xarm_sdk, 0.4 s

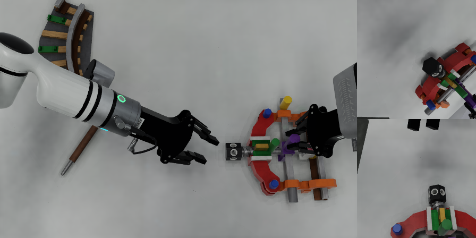R 331 -192 102, 0 52 -85, 100 1 1, 18. L 302 -29 146, -16 -80 -57, 67 -51 53, 31. Camera 110 14 790, 35 0 -93, 0 -100 0
right.set_servo_cartesian([330.9, -192.4, 101.8, 179.4, -31.5, 90.8])
right.set_gripper_position(239)
left.set_servo_cartesian([301.9, -28.7, 146.2, 137.0, 38.6, 22.6])
left.set_gripper_position(422)

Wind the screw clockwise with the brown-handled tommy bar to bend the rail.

right.set_servo_cartesian([329.1, -193.5, 100.6, 180.1, -31.0, 90.6])
right.set_gripper_position(0)
left.set_servo_cartesian([315.2, 0.3, 142.2, 156.4, 45.7, 42.8])
left.set_gripper_position(425)
